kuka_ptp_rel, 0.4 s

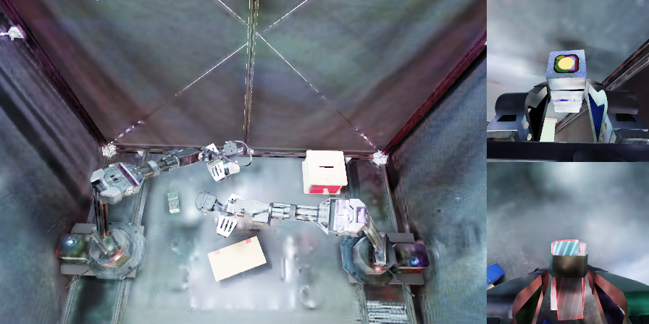R joints -11 31 -13 -3 55 10, 108 74 74, 9 27 -96, 94 -33 0, 38. L joints 45 21 12 -23 32 41, 328 77 61, 16 -47 -87, 94 34 -1, 37. Camera -226 22 1221, 45 -1 -89, 2 -100 2

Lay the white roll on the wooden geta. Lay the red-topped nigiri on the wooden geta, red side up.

R: PTP_REL {A1 5.66, A2 -7.33, A3 7.44, A4 -7.12, A5 2.78, A6 24.62}
R: GRIP(25.6)
L: PTP_REL {A1 -0.77, A2 -3.23, A3 1.41, A4 -6.42, A5 7.85, A6 17.22}
L: GRIP(25.9)
